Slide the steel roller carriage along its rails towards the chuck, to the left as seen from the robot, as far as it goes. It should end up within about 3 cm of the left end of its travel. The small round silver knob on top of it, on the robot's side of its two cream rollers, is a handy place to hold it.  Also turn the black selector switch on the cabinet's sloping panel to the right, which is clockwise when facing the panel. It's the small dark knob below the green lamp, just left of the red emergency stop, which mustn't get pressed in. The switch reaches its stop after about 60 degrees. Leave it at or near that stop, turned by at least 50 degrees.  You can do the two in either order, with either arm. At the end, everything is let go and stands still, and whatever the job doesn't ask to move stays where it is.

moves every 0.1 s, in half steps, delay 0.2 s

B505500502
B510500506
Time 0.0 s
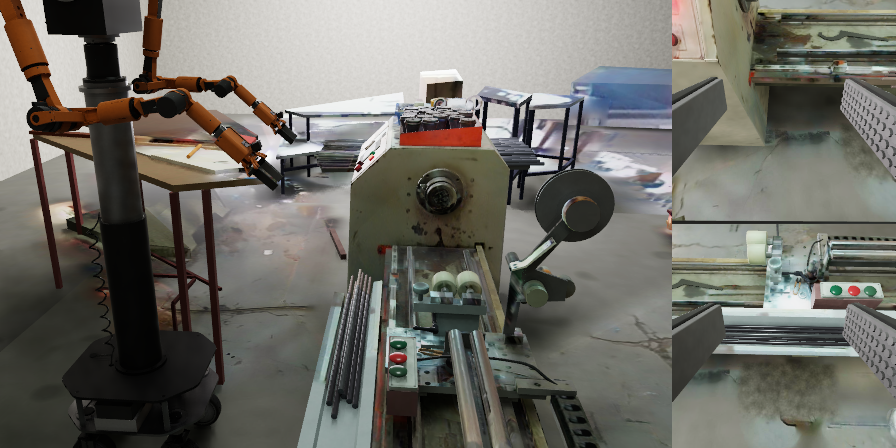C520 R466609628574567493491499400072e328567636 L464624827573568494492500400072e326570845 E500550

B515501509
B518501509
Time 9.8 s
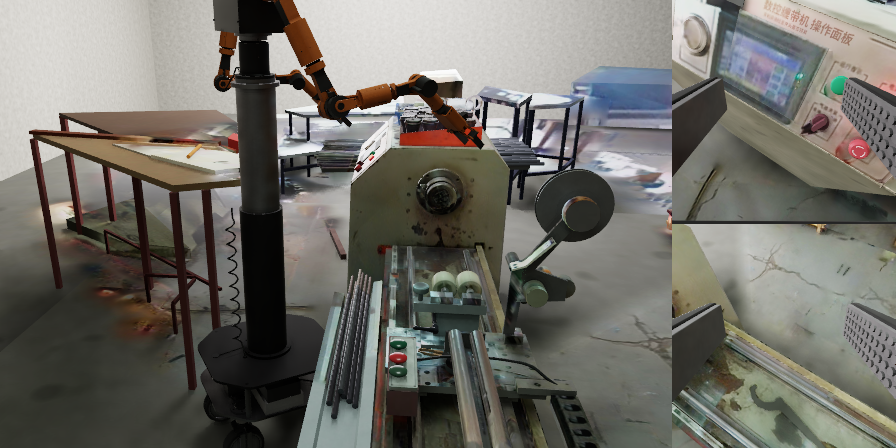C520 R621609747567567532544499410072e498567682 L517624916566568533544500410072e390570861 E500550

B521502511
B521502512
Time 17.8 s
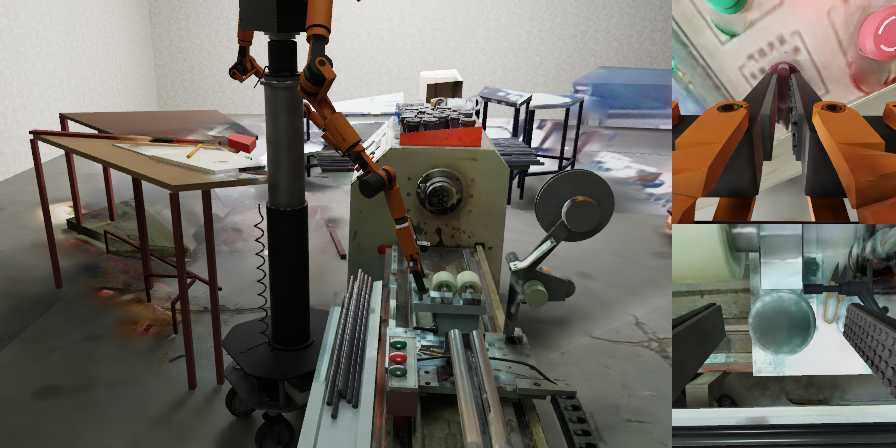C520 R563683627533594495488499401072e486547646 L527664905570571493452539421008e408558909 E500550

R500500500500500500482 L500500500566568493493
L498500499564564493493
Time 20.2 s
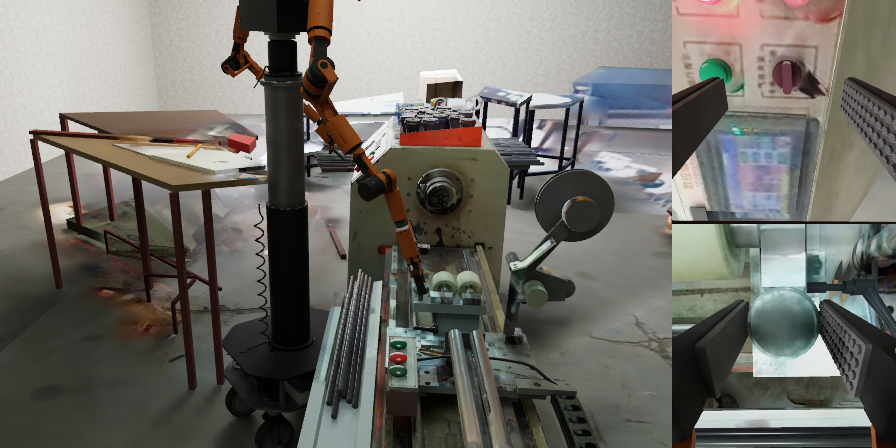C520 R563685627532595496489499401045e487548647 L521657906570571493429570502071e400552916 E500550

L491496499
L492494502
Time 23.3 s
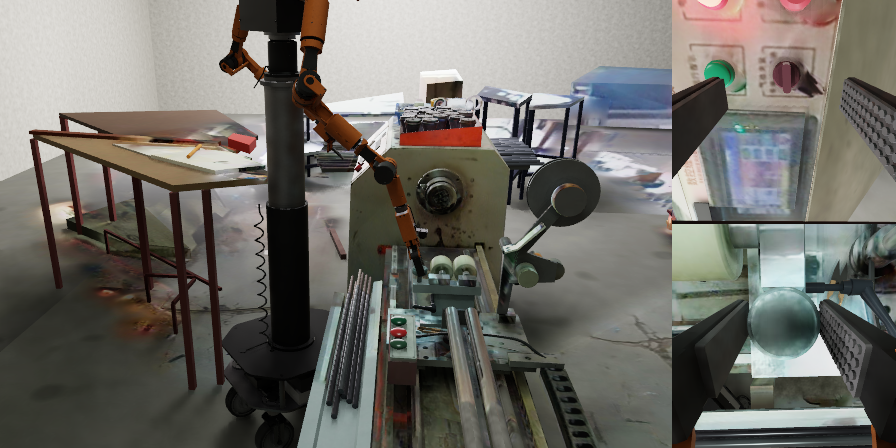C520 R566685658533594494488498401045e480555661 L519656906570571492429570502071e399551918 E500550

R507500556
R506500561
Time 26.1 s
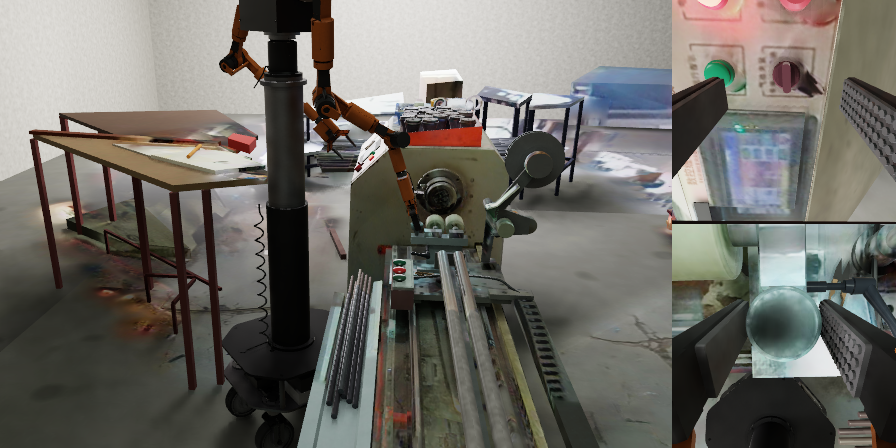C520 R577685755532594494488498401045e492566727 L519656906570571492429570502071e399551918 E500550

R510498537
R508498550
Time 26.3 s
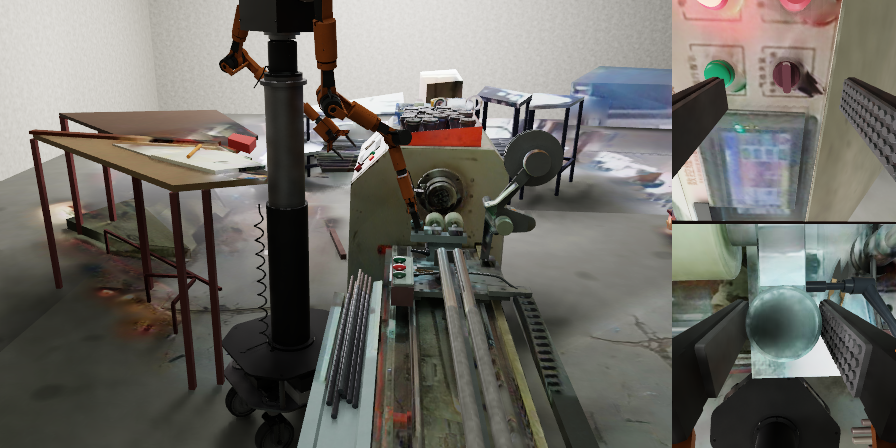C520 R578685761532594494488498401045e495566729 L519656906570571492429570502071e399551918 E500550

R508498550
R509498546
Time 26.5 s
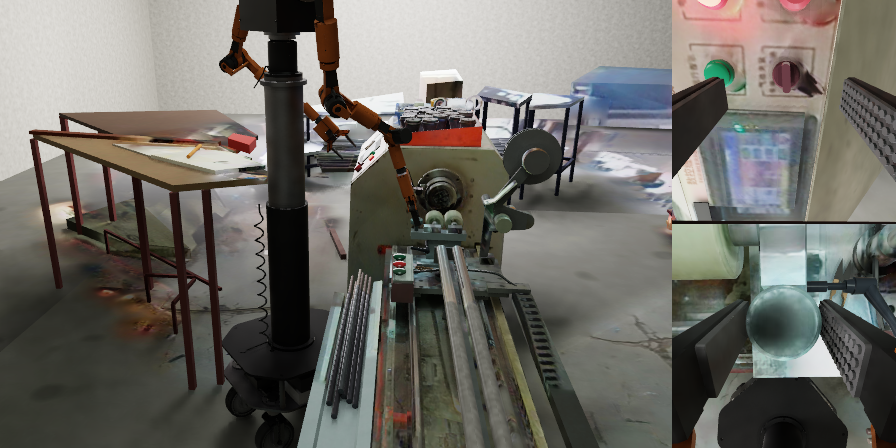C520 R578685766533594495488499401045e498565731 L519656906570571492429570502071e399551918 E500550

R509498539e528500508
R507496533e526500504
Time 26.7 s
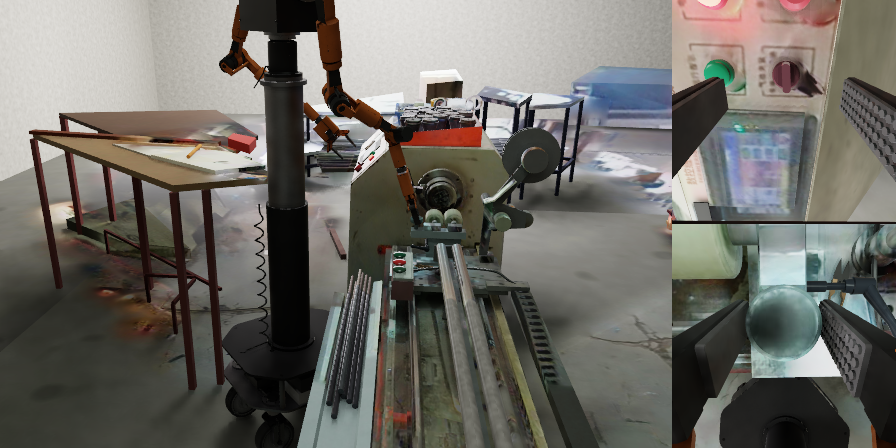C520 R579686770532595494488498401045e501565734 L519656906570571492429570502071e399551918 E500550

R506496528
R506498525
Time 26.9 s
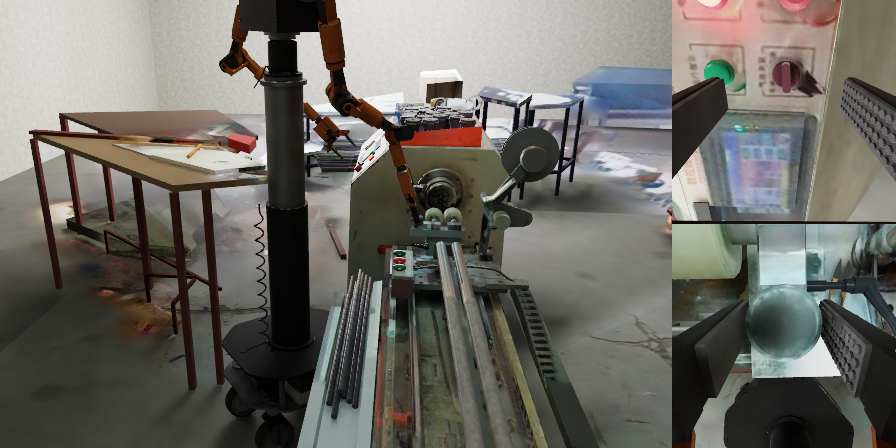C520 R579686774532595494488498401045e503565735 L519656906570571492429570502071e399551918 E500550

R506498520
R504498517
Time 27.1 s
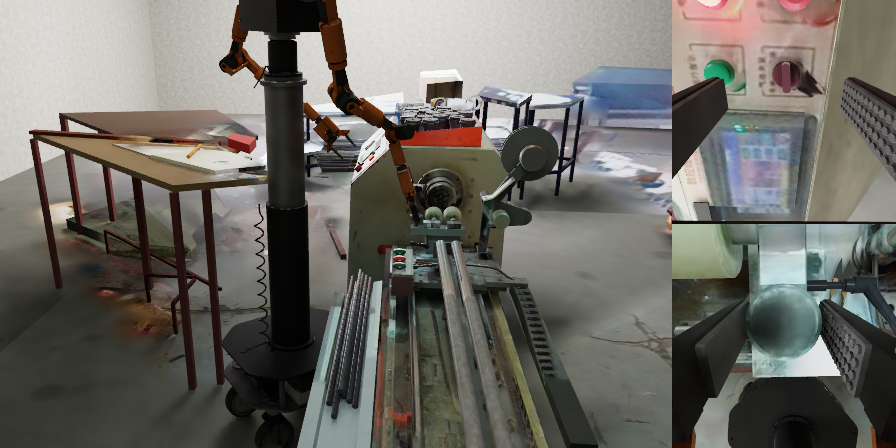C520 R579686777532595495488499401045e505564736 L519656906570571492429570502071e399551918 E500550

R504498512
R504498512e515502495
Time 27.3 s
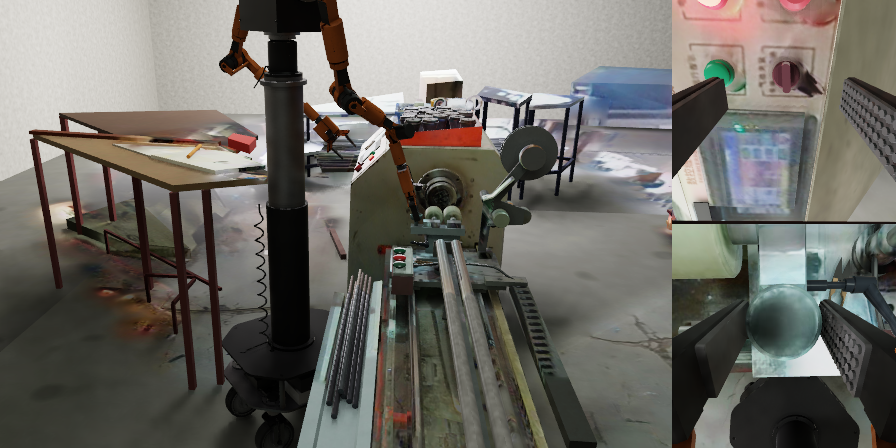C520 R579686779532595495488499401045e506564737 L519656906570571492429570502071e399551918 E500550

R505498508501502498528e511504490
R505496503501500498528
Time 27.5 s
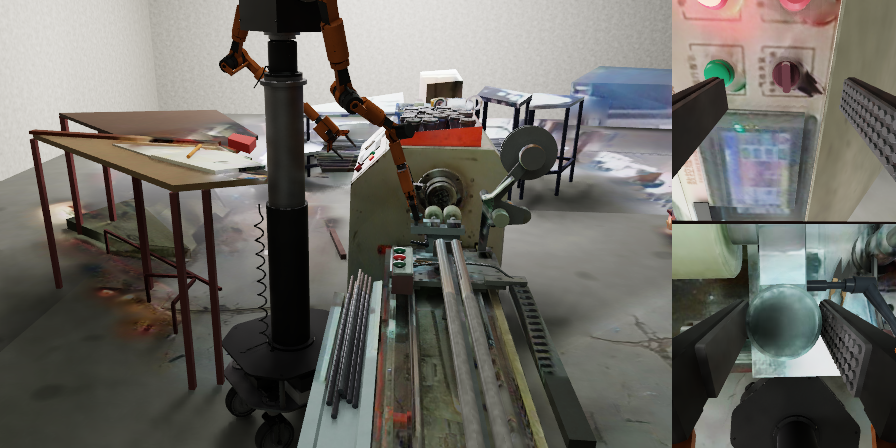C520 R580686780532595494488498401045e507564738 L519656906570571492429570502071e399551918 E500550

R502492501500500500520
R500490500500500500505
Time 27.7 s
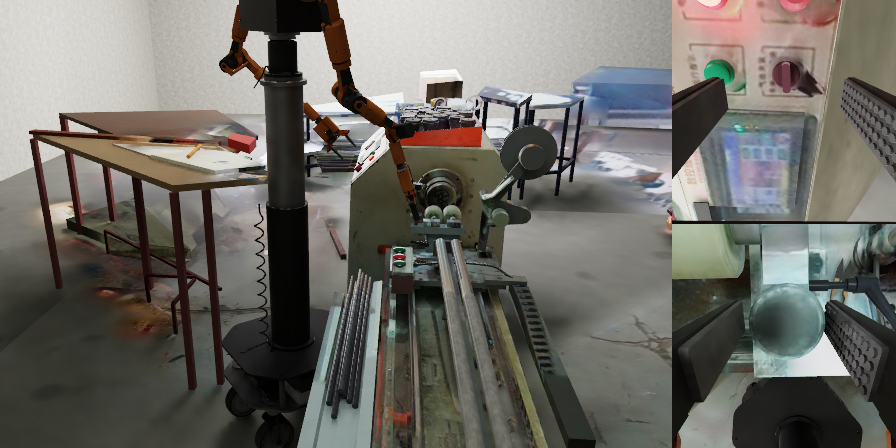C520 R580685781532595495488499401060e508564737 L519656906570571492429570502071e399551918 E500550

R497470501
R492450502
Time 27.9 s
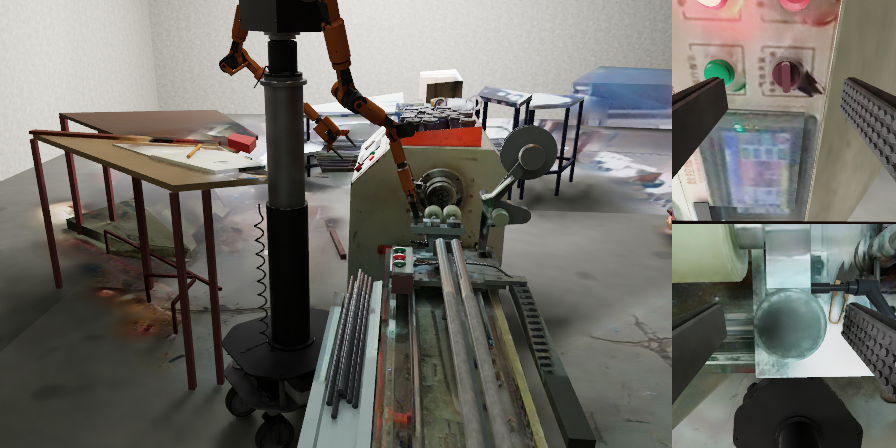C520 R580684781533594495488499401071e508564737 L519656906570571492429570502071e399551918 E500550

R486440503
R487434501e467508477
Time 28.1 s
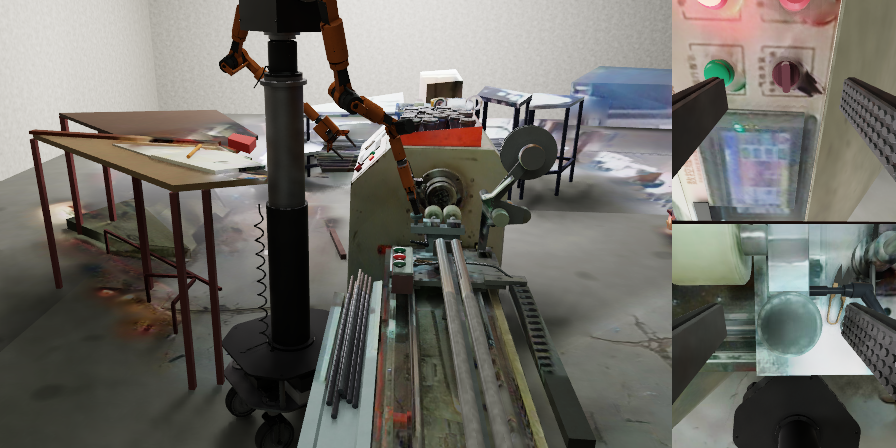C520 R580680781533594496489499401071e504564736 L519656906570571492429570502071e399551918 E500550

R493464500e490508479
R498494499
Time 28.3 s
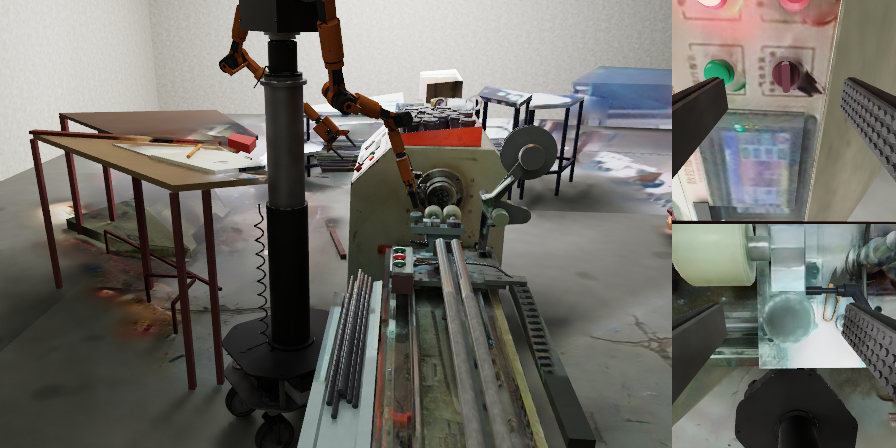C520 R578673782532594496489500401071e500564735 L519656906570571492429570502071e399551918 E500550

R501498498
hold
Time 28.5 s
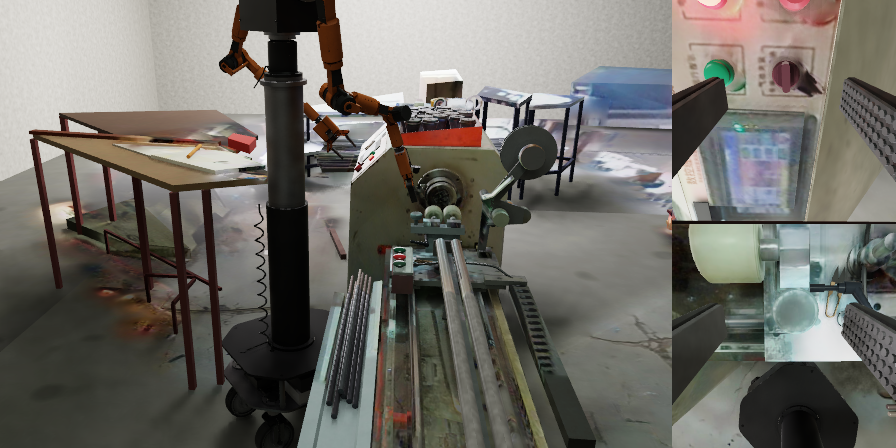C520 R577670783532595497489500401071e499565733 L519656906570571492429570502071e399551918 E500550

hold
hold
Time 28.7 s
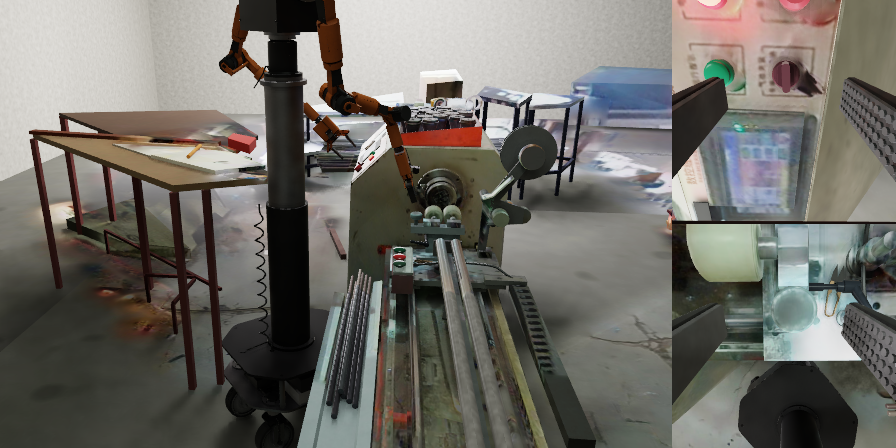C520 R577670783532595496489500401071e498565733 L519656906570571492429570502071e399551918 E500550

hold
hold
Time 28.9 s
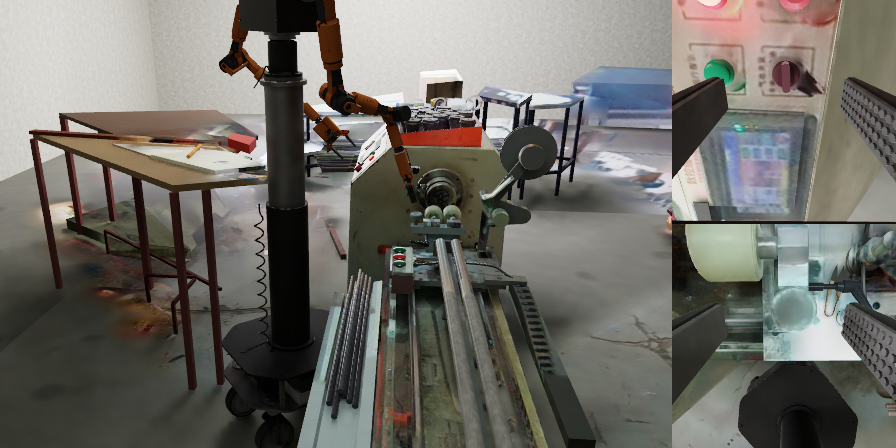C520 R577670783532595496489500401071e498565733 L519656906570571492429570502071e399551918 E500550

hold
hold
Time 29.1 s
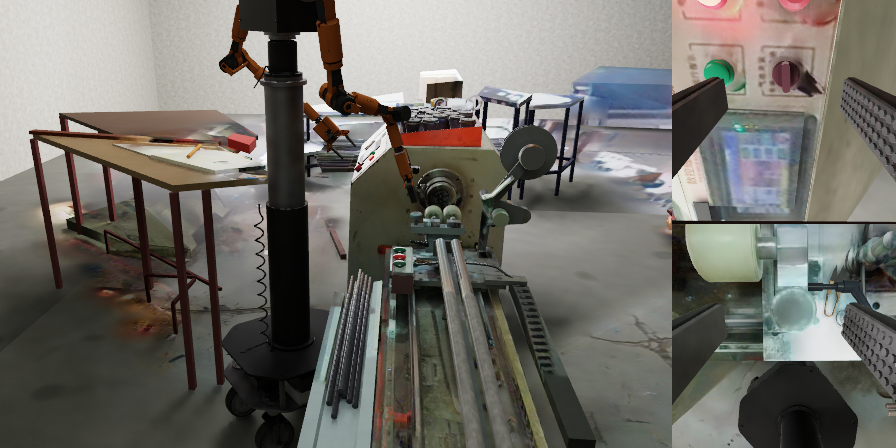C520 R577670783532595496489500401071e498565733 L519656906570571492429570502071e399551918 E500550

hold
hold
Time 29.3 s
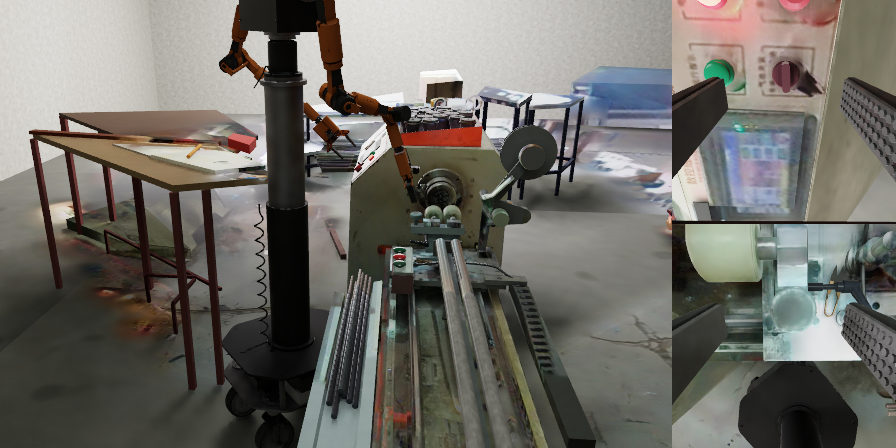C520 R577670783532595496489500401071e498565733 L519656906570571492429570502071e399551918 E500550

hold
hold
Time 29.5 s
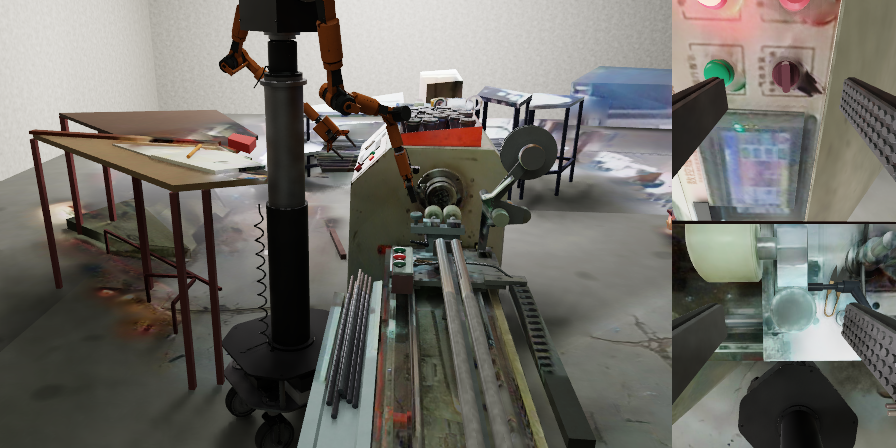C520 R577670783532595496489500401071e498565733 L519656906570571492429570502071e399551918 E500550

hold
hold
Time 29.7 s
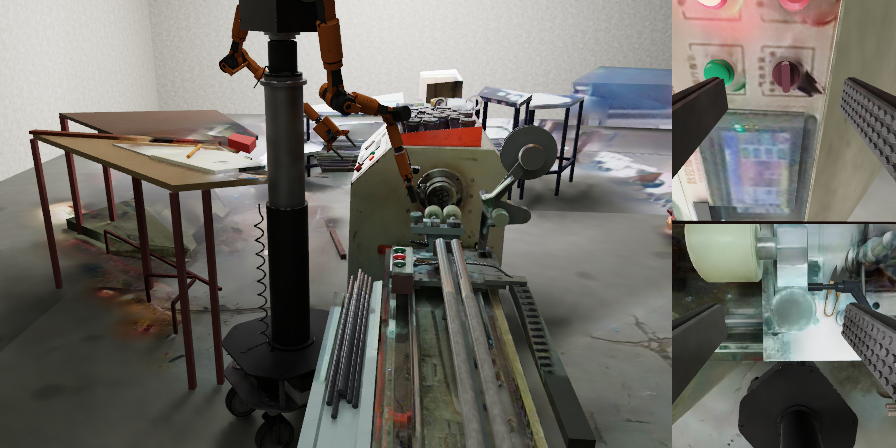C520 R577670783532595496489500401071e498565733 L519656906570571492429570502071e399551918 E500550

done
